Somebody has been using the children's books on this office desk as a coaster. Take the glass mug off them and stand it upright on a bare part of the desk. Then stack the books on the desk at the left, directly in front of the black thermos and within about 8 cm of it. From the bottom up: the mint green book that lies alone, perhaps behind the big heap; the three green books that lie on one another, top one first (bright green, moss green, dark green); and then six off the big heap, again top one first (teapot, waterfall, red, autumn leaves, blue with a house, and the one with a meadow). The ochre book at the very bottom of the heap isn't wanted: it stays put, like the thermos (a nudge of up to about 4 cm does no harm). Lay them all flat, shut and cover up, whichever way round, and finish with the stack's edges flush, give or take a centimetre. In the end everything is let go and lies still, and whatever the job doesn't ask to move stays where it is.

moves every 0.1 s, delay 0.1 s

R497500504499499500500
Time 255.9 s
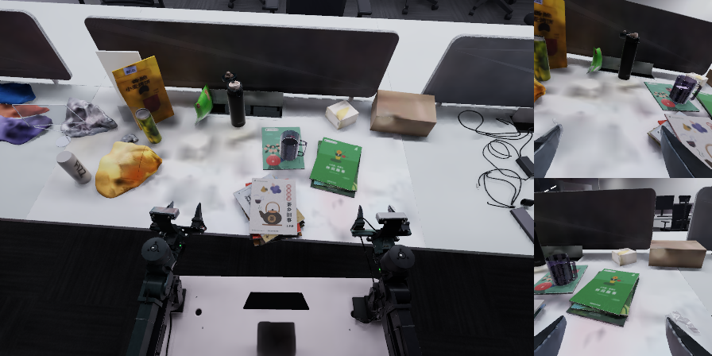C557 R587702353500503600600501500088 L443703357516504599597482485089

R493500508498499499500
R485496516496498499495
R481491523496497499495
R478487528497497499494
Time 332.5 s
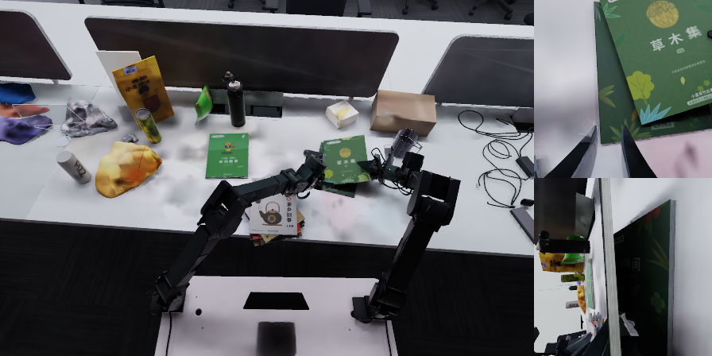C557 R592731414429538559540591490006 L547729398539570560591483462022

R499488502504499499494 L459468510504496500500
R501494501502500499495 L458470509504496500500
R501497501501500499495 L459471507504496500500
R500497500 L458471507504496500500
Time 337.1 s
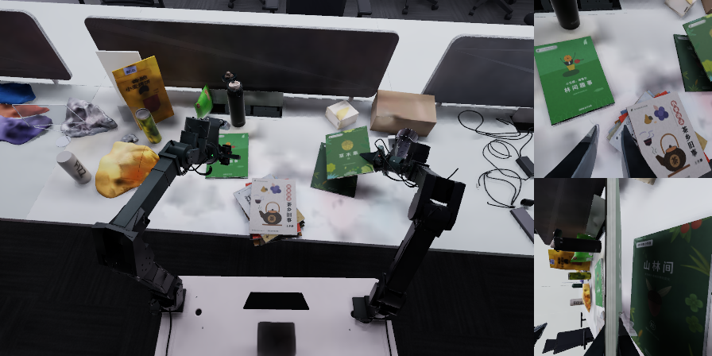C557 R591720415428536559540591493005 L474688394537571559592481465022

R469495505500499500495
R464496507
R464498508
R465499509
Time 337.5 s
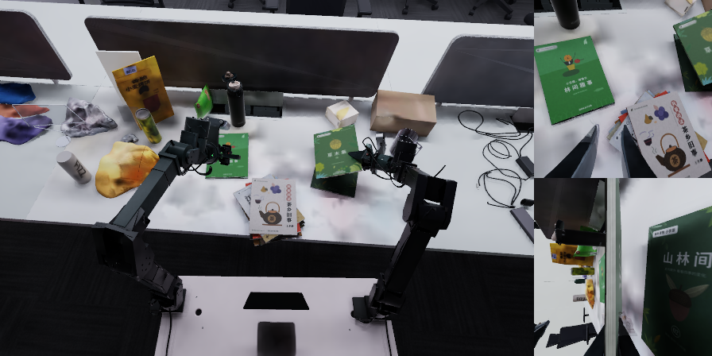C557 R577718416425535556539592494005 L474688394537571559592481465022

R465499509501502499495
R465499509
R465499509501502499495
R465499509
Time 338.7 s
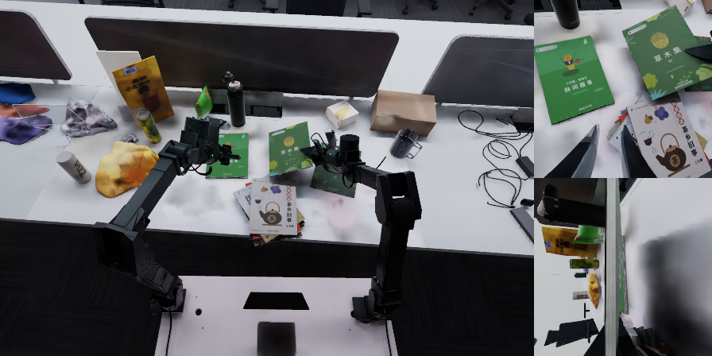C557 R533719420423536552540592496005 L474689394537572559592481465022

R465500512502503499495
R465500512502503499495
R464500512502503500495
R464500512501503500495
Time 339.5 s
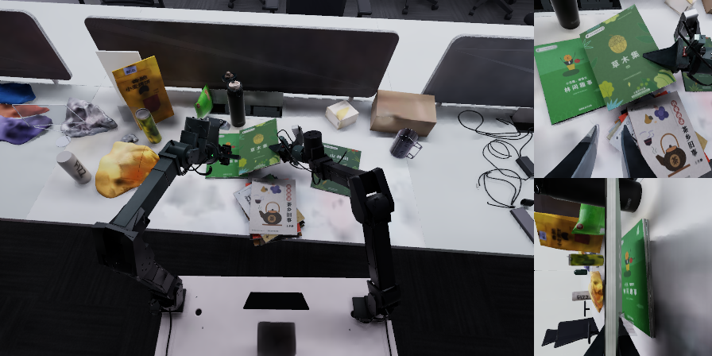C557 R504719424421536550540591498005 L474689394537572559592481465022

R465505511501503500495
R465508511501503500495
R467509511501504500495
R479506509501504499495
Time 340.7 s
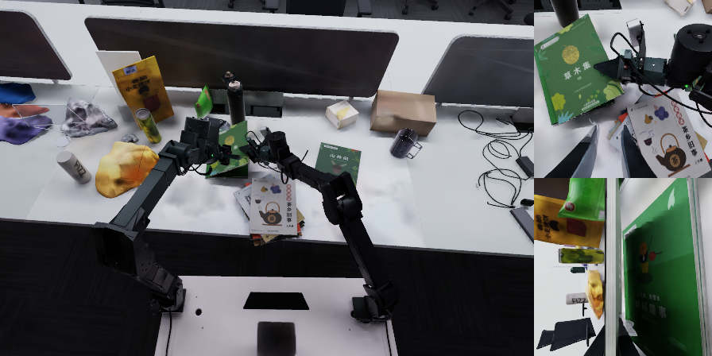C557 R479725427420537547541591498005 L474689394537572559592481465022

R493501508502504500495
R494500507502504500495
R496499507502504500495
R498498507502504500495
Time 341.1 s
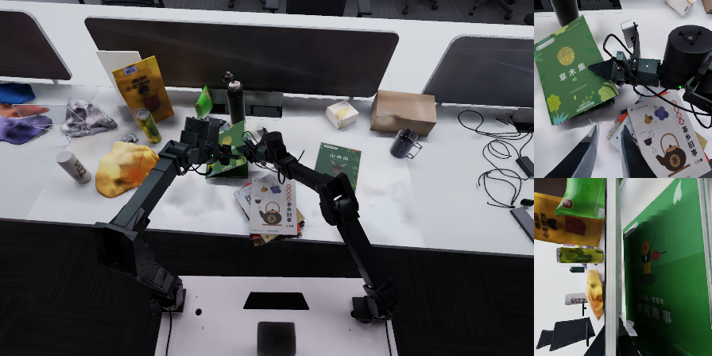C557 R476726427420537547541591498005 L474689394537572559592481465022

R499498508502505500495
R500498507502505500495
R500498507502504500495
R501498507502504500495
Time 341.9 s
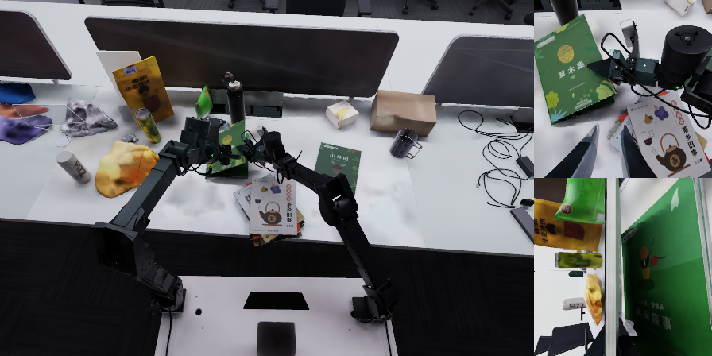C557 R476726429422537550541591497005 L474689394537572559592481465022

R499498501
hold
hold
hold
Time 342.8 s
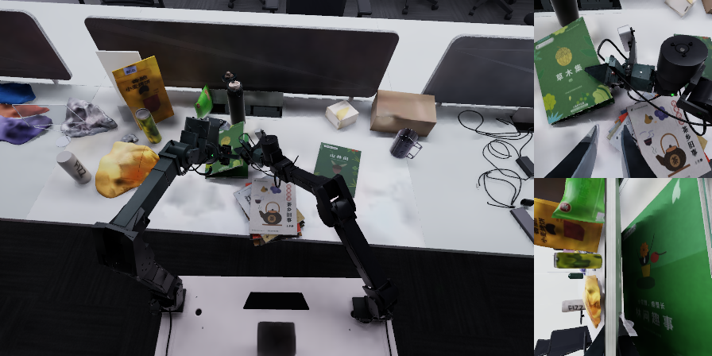C557 R474728427422536552541591498005 L474689394537572559592481465022

R501504499
R501503500499500499506
R501503500
R501504500499500497514
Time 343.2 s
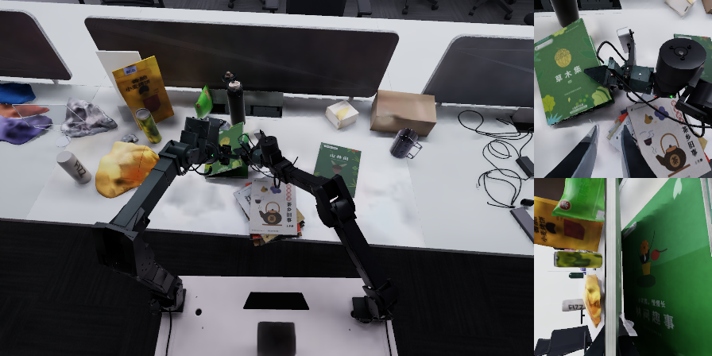C557 R474728427422536552541591498005 L474689394537572559592481465022

R500505499499500494512
R500509499499500490534
R500513498498500487527
R501516497498500486540
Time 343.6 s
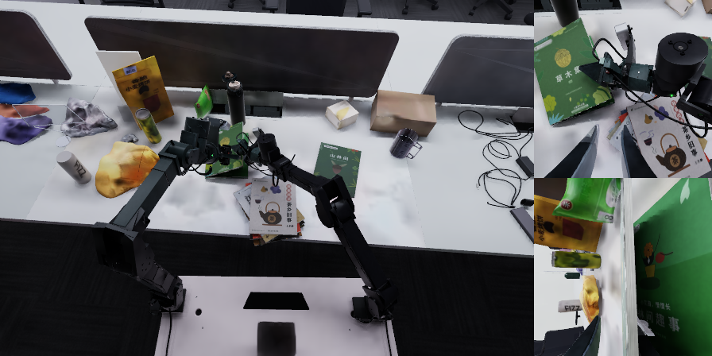C557 R473727428425541552547588499042 L474689394537572559592481465022

R501517497497500485530
R502517497497500487533
R503517497497500488519
R507515497497500493510
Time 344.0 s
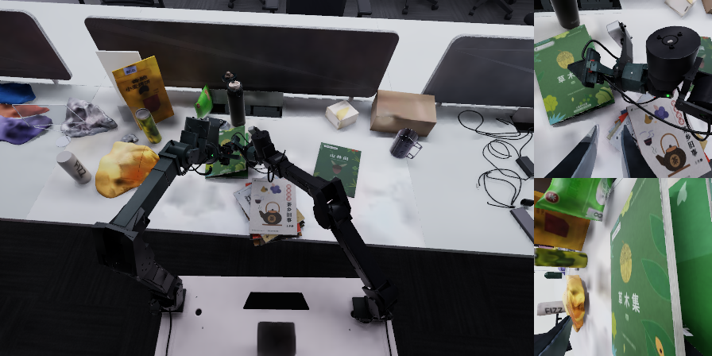C557 R472729428431550552558582499086 L474689394537572559592481465022

R510512497497500496500
R519509498498500500500
R525500500499500503500
R521498501
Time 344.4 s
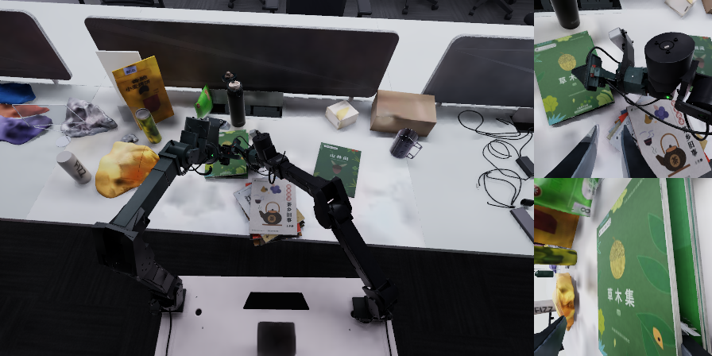C557 R476732426430551551558581498088 L474689394537572559592481465022

R518499501
R516499498499500501500
R516499498
R511499499
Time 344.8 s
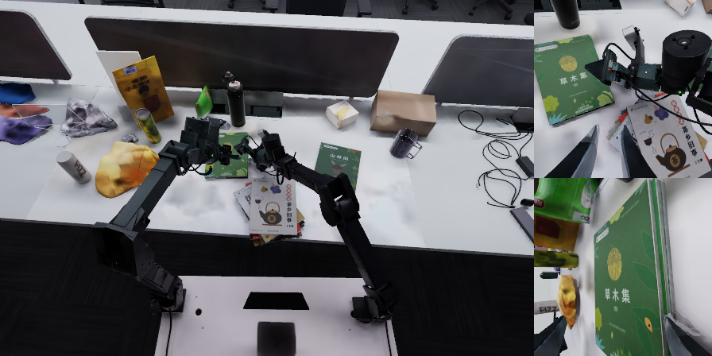C557 R482731427429548552556583498088 L474689394537572559592481465022

R513495498
R516491495
R513493496
R509500498
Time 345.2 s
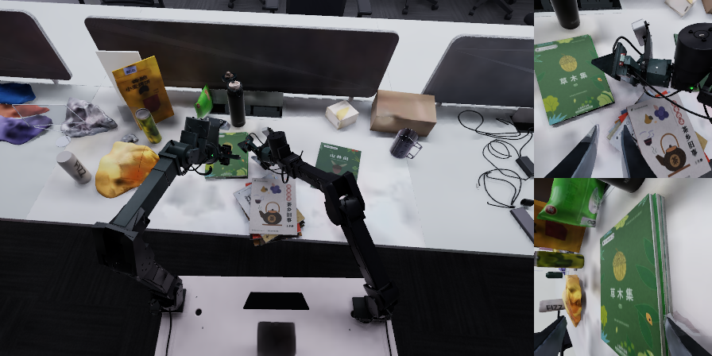C557 R486726427429547553555584500088 L474689394537572559592481465022

R505509496497500498500
R503510495497499498500
R503508495497499498500
R503506496497499499500
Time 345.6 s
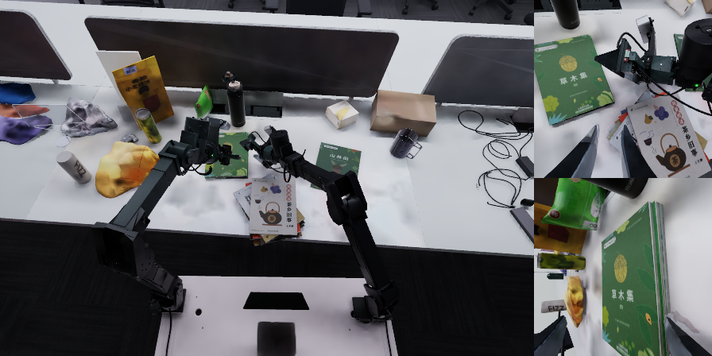C557 R486727427429547552555584499088 L474689394537572559592481465022

R503506497
R502503498
R502501499
hold
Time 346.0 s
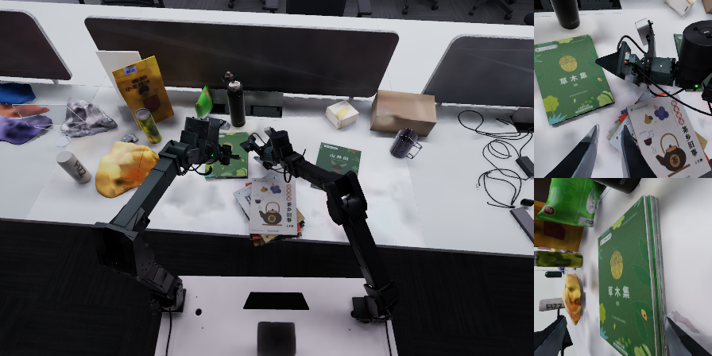C557 R487728426429549551556583498088 L474689394537572559592481465022

hold
hold
hold
R505499500500501499500 L504502501
R509498499501501498500 L508504503
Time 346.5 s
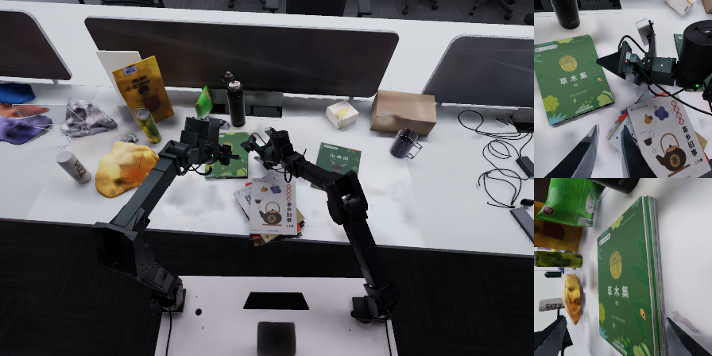C557 R487728426429549551556583497088 L474689394537572559592481465022

R521497498502501496495 L516509506500501499500
R532497498503502494495 L522512510
R539497499503502493492 L526515511501501498500
R539497498504502493495 L527516512
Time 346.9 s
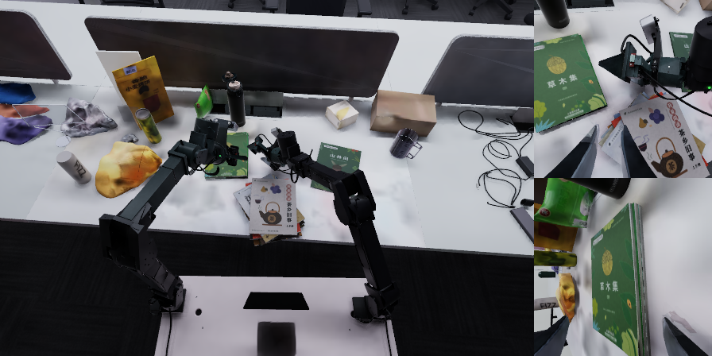C557 R498727424433553552561580498081 L482693396540572557590480462022

R538499497504502492493 L526515512501501498500
R538501496504502492495 L527515512501501497500
R538501497504502493493 L527513513501501497500
R539501497503502493495 L528512513501500497500
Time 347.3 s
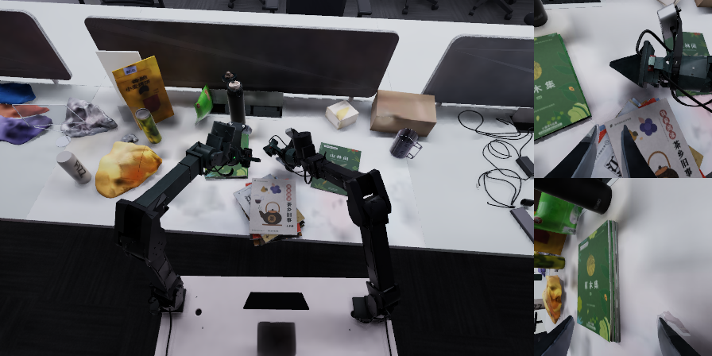C557 R512727422439557555567574498073 L492700400543571556589477460022

R539501498504502492493 L528512513501500498500
R539501497504502492495 L528513513501501498500
R539503496503501492493 L528513513501501497500
R539504496503501492495 L528514512501501497500
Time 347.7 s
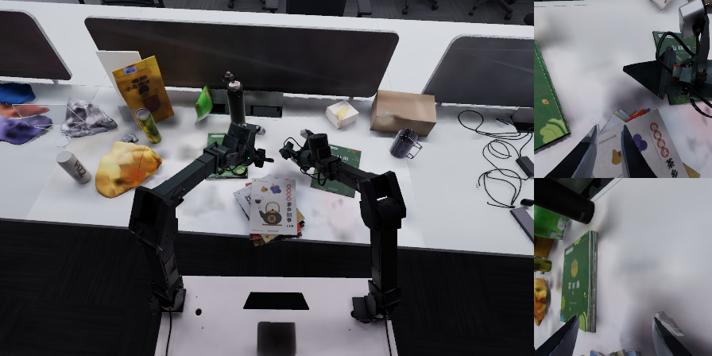C557 R527726420445560559574568500064 L503706404546570554587475458022

R540504496503501492493 L529513512501501497500
R539505495502502492495 L529513512501501497500
R538505495502502492493 L528513512
R539505495502501492495 L528513512501501498500
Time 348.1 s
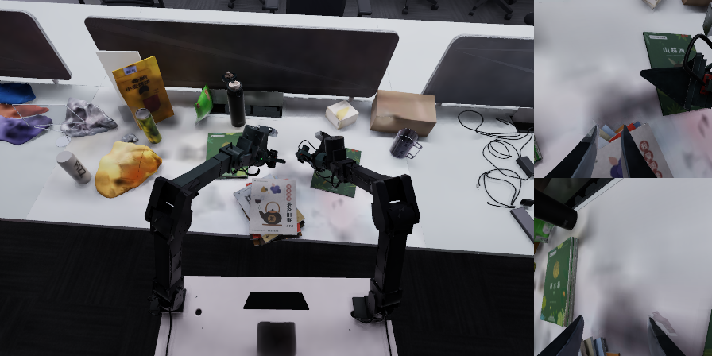C557 R542727418452563562579561500055 L514713407549569553586473456022

R539505495502501492493 L528513512501501497500
R539506495502501492495 L528513512501501497500
R538506495502501492493 L529513511501501497500
R538507495502501492495 L530513511501501497500
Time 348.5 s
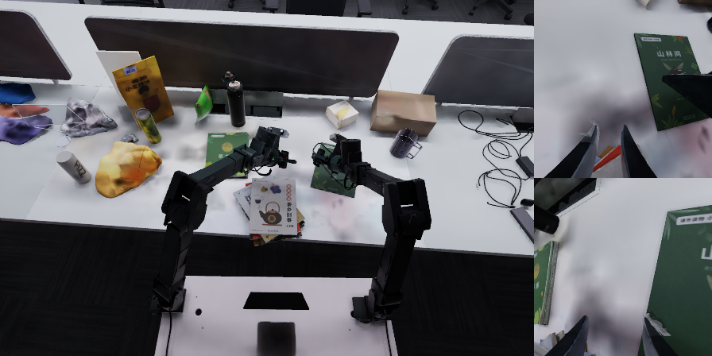C557 R556728416459565564585553500047 L524719411552568552584471454022

R539507495502501493493 L529513511501501497500
R539507494502501493495 L528513511501501497500
R538506495503501493493 L529513511500501497500
R537506496503501492495 L529513510500502497500
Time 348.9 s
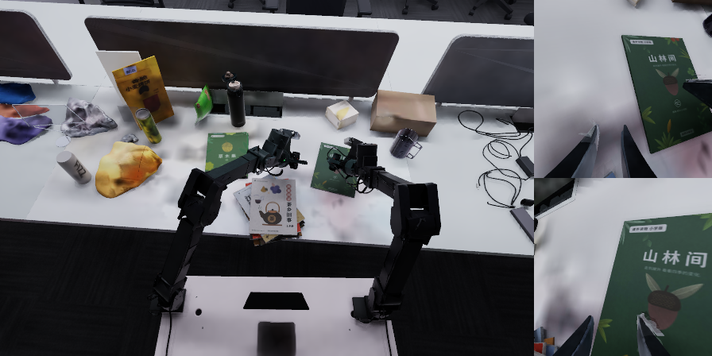C557 R572730413467567566589546498038 L535725415555566551582468452022

R537506496503500492492 L529514509500502497500
R535506496503500493495 L526514508
R523505498502500495500 L518509505
R517505498502500496495 L514507504499501499500
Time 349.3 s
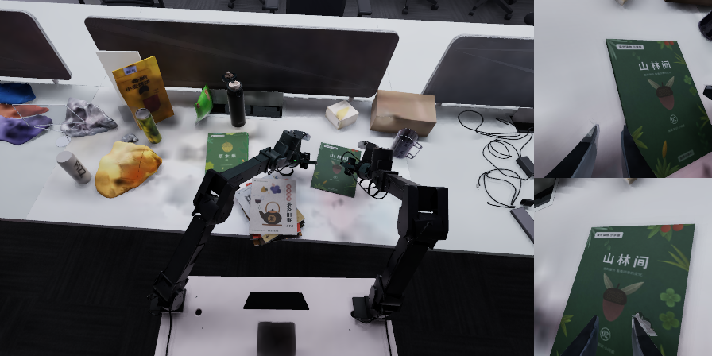C557 R585732411473568569592538498031 L545731418558565549580466450022

R516505498502500497495 L513506506
R519505498501501497500 L512507505
R515504499501500497500 L511508502499500499500
R509504500 L509504500
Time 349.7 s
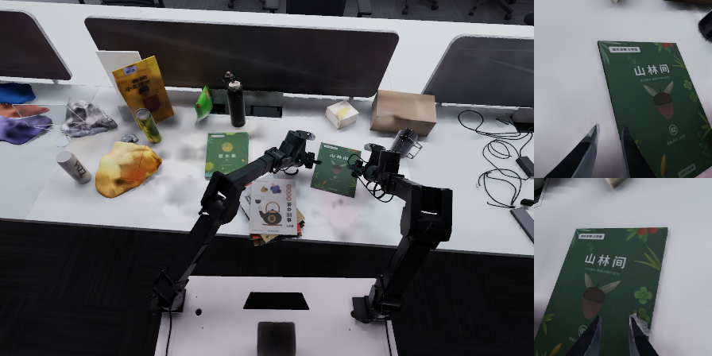C557 R590732410477567570594535498027 L549733420559564549579465450022

R507504499501499498500 L507503501
R507505499 L507501502
R508505499500500499500 L506502502
R508505500500500499500 L506504501500501500500
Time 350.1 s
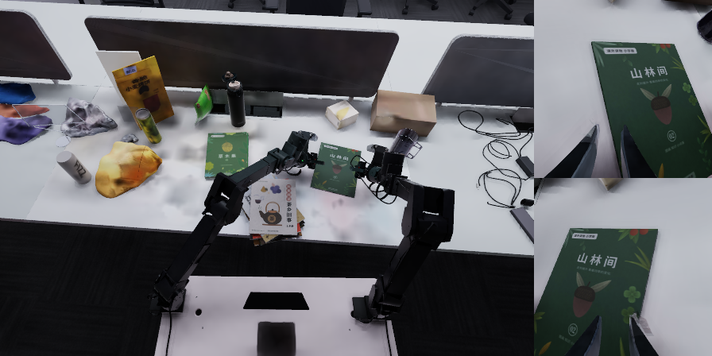C557 R593733410478567571594533499027 L552734421560564549579465449022

R507506500500500498500 L506504501
R505506500 L505502500
R502506500 L503500499
R501506500 L502499499
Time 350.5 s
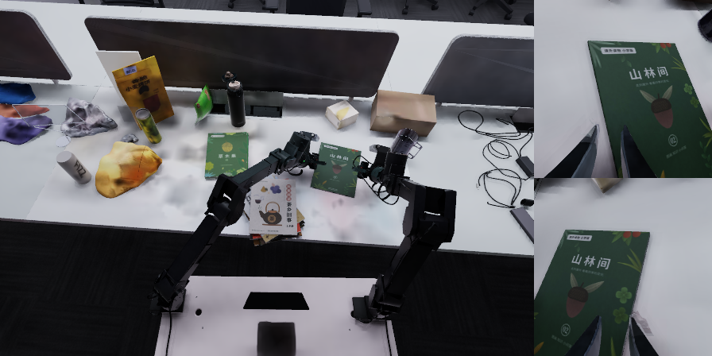C557 R595733410479567571595531499027 L553735422560564548578464449022

R500506500
R500506500
R500506500
R500504500
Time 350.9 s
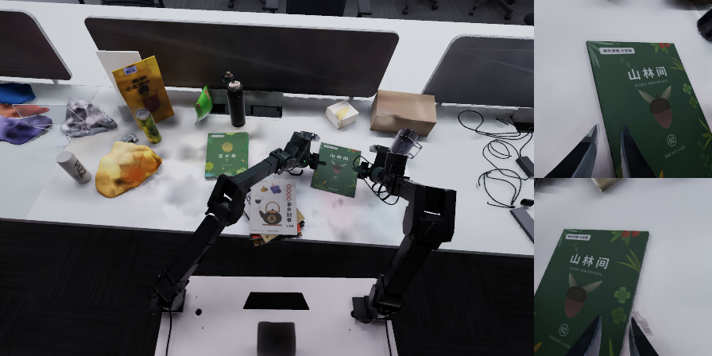C557 R595734410479567571595531499027 L553735421560564548578464449022

R500502500
hold
hold
R501510500 L500509501
R501519500 L500517501
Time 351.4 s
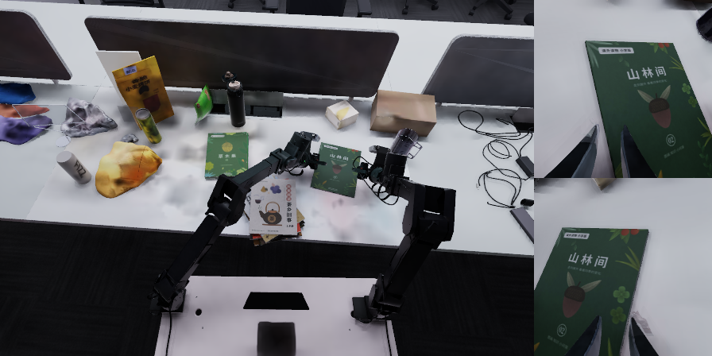C557 R595735410479567571595531499027 L554736421560564548578464449022

R500524498500501500500 L500523501
R500521499 L500524501499500500500
R500514499499501500500 L500518500499500501500
R500510498 L498515498
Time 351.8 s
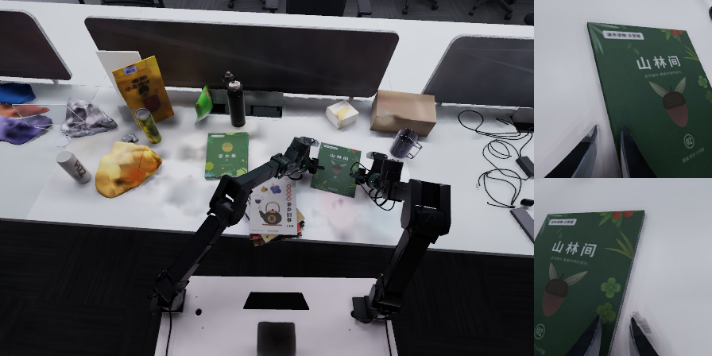C557 R595742410479567571595531499026 L554743422560564548578464449022

R497510496496501501500 L499514496
R495509496496501501500 L501513494497500502500
R490510496496500501500 L505513491496501503500
R486510495496499502500 L509512489496502502500
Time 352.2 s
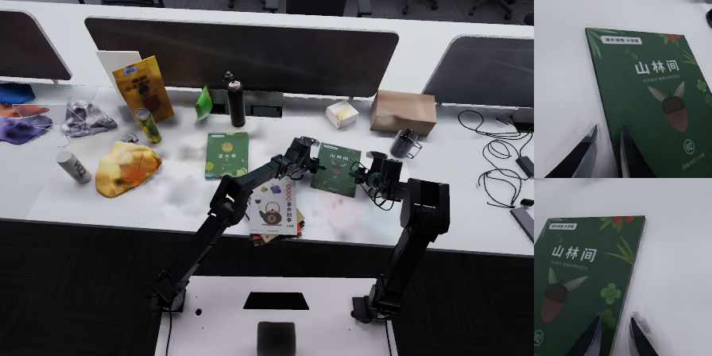C557 R595742411480566572595531499026 L555743422561563549578464448022

R477509495497496504500 L518508480496506499500
R471508494497493507500 L526504473496510496500
R471507493497491507500 L526501473496511495500
R468506493497490508500 L530498470496512494500
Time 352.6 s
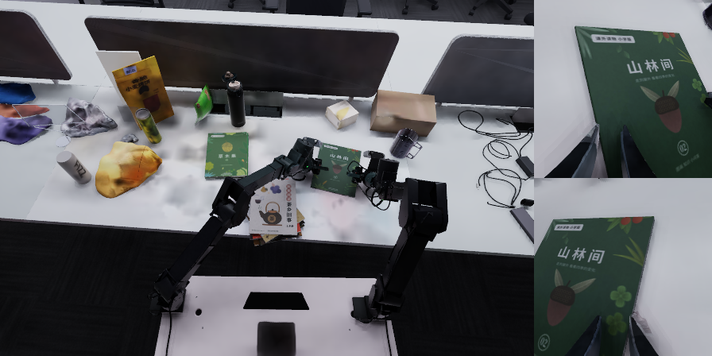C557 R593742412479565573595531500027 L557743421561563548578464448022

R468503493497490508500 L530494471496512494500
R469499494498490508500 L530490472497512493500
R469490495499489508500 L531480472498513493500
R468480496500489508500 L532469473499513492500
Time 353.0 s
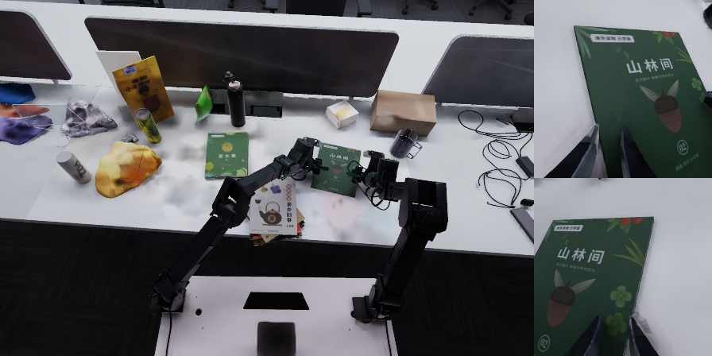C557 R593742412479566573595531500027 L557743421561563548578464448022

R468473497501489508500 L533461474500513491500
R469466502504489508500 L533454477501512489500
R469471503504489508500 L533458478501512489500
R469480502503489508500 L533466477501512490500
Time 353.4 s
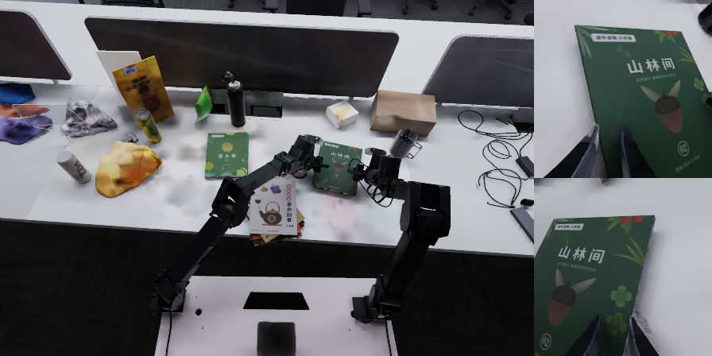C557 R593736411479566572595531499027 L557737421561563548578465448023

R469487500503489508500 L533474475500513490500
R468488499503489508500 L533476475500513490500
R468488499503489508500 L533476475500513490500
R468488500503489508500 L533476475500513490500
R469488500503489508500 L533476475500513490500
R469488500503489508500 L533476475500513490500
R468488500503489508500 L533476475500513490500
R469488500503489508500 L533476475500513490500
R467486501503489508500 L531475476500513490500
R465484503503489508500 L529473478500513490500
R460482507503488508500 L525471482500512490500
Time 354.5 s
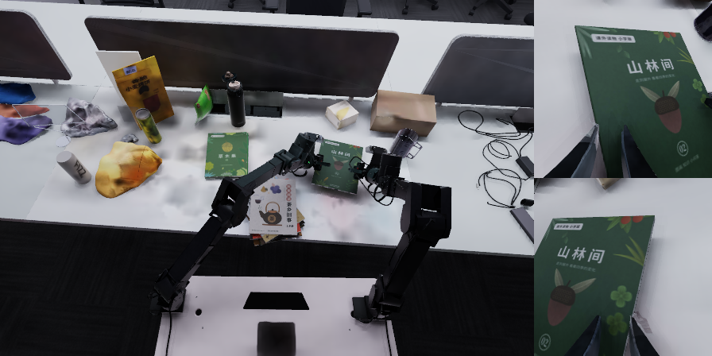C557 R593736411479567572595531499027 L557736421560564548578465449023

R455480510503488508500 L520470485500512490500
R449480514504487508500 L514471488500512491500
R444484515503487508500 L510472489499512491500
R439485515502486508500 L505474490499512491500
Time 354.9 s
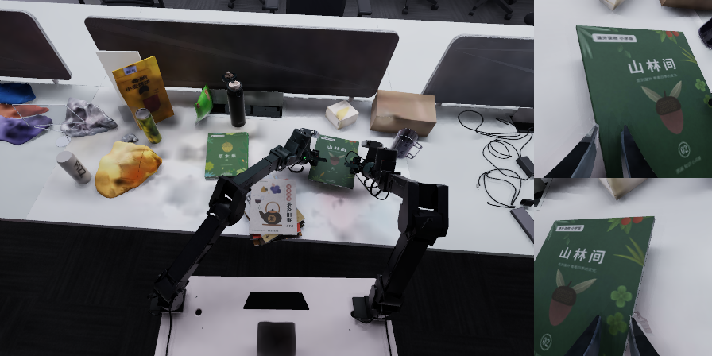C557 R587732417478565572595531502027 L551733426559564550580465451023

R435485515502486508500 L502475491499512491500
R433484514502486508500 L500475491500512490500
R432485512502487508500 L500475491500512490500
R431486510502487508500 L500475491500512490500
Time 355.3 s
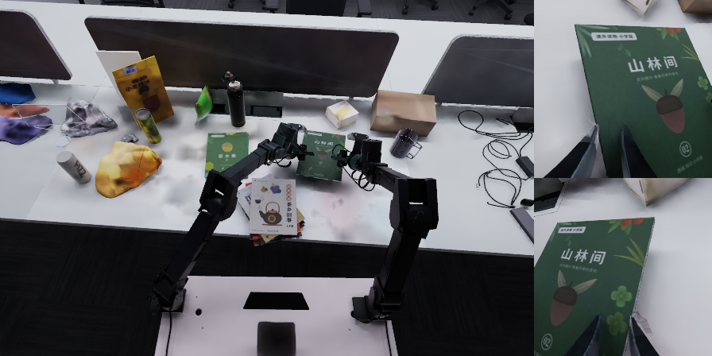C557 R574730423474565571595531506027 L538733431556566550582465455023

R431487509502487508500 L500475491501512490500
R430487507502487508500 L499476490501512490500
R430487506502487508500 L499477490501512490500
R429487504502487508500 L499478490501512489500
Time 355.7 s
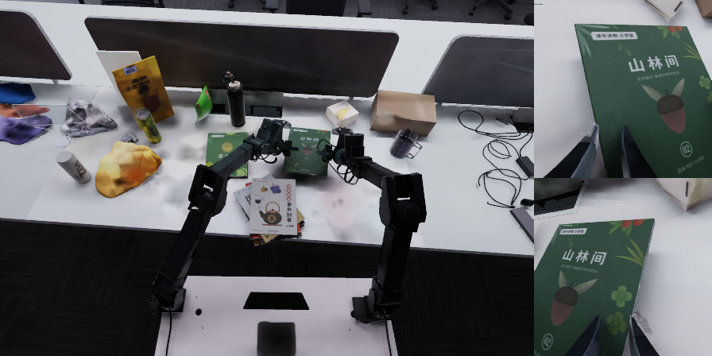C557 R560730428472565571595531509027 L524732434553567551584465458023

R429487503502487508500 L499478489501512489500
R429487501502487508500 L499478489501512490500
R428486500503487508500 L498478489502512490500
R428486498502487508500 L498479488502512490500
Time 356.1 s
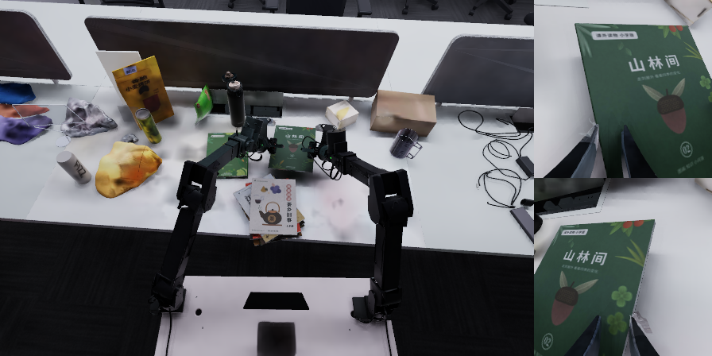C557 R546729432469564570594531513027 L510732437552568552585465462023

R427486497502487508500 L498480487501512490500
R427485496502487508500 L498480487501512490500
R427485494502487508500 L498480487501512490500
R427485493502487508500 L498481486502512490500
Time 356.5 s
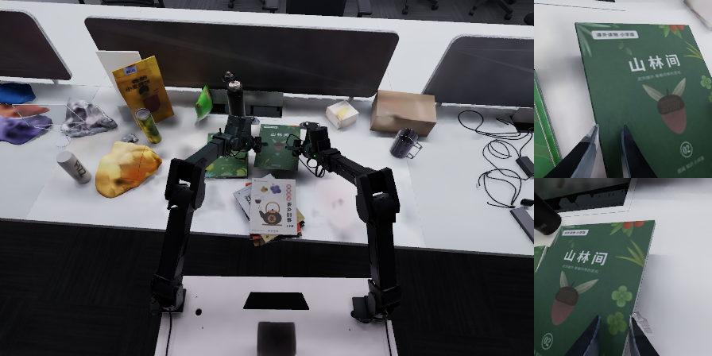C557 R531729434467564569594531517027 L495732438549569553587465465023

R427485491502487509500 L498482486502512490500
R427485490502487509500 L498482486501512489500
R427484488502487508500 L498482486501512489500
R427484487501487508500 L498482485501512489500
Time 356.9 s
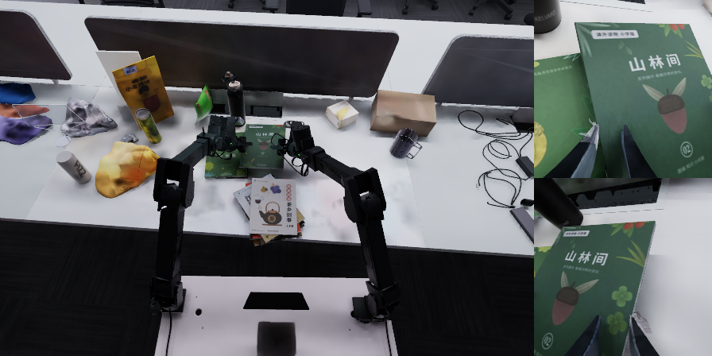C557 R517729435464563569593532520027 L480732438547569554588465468023

R427485485501487508500 L498483484501512490500
R427487483501487508500 L498485484501511490500
R427487481501487508500 L498487483501511490500
R428488480501487508500 L499488483501511489500
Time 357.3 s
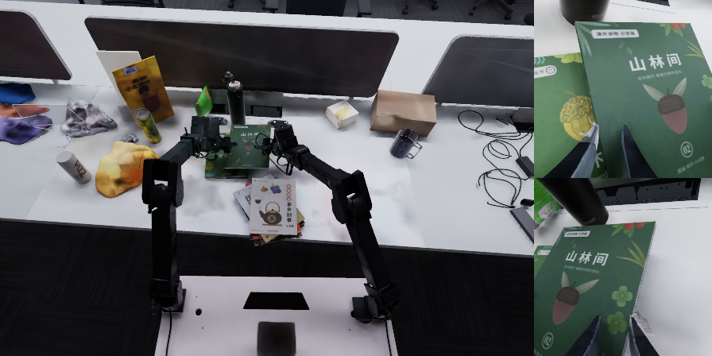C557 R502730435461563567592532524027 L465732436545570555589465472023

R432487480501487508500 L502488484501512489500
R442486481501488508500 L513487486502513489500
R447486480501489508500 L518487486502513489500
R449486480501489508500 L520487486502512489500
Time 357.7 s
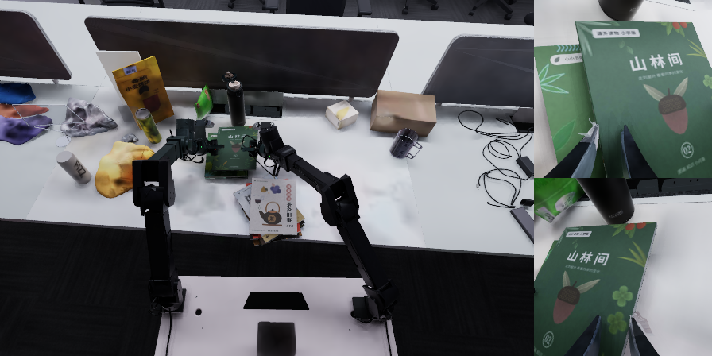C557 R492731434459563566591531526027 L455734434543571555590465474023

R449486480501489509500 L520487487502512488500
R454485481501489508500 L524486490502513488500
R457485481500489508500 L527485491503513489500
R458486480500489508500 L528486490502513489500
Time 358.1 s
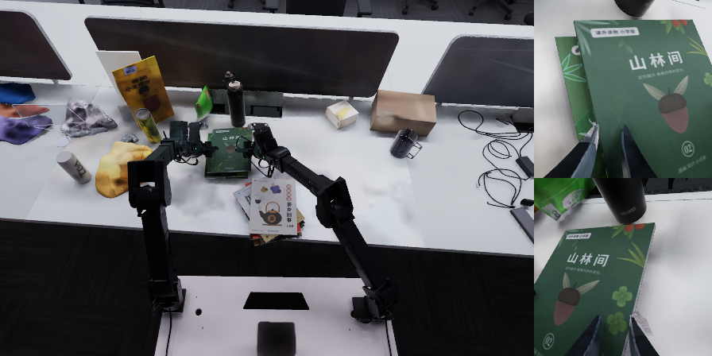C557 R487731434458563566591532527027 L450735433543571555590465475023

R457487479500489508500 L527487490502512489500
R456487479501489508500 L527487490502512488500
R459486480501489508500 L529486490502512488500
R460486480501489508500 L530487491503513488500
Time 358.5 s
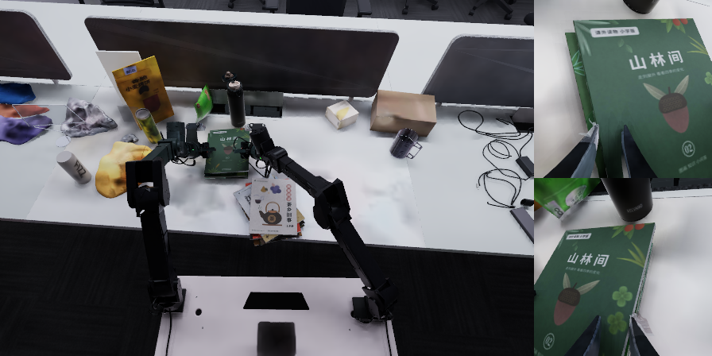C557 R485732433458563566591532528027 L448736432543572555590465476023

R460486480501489508500 L530488491503513488500
R461486480501490508500 L532487492503513488500
R463485481501490508500 L534485493503512489500
R465484482501490509500 L535485493503512489500
